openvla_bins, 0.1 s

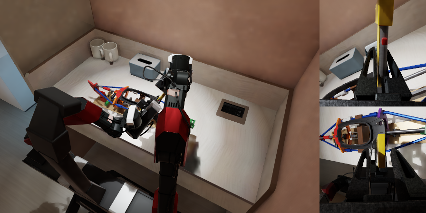R 26 -57 846, -19 3 98, 76 64 13, 25. L -2 -34 915, 53 -70 48, 75 65 12, 5. Camera 854, 0 -67 -74

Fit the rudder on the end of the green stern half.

128 129 133 127 129 127 64 128 128 128 128 128 128 0
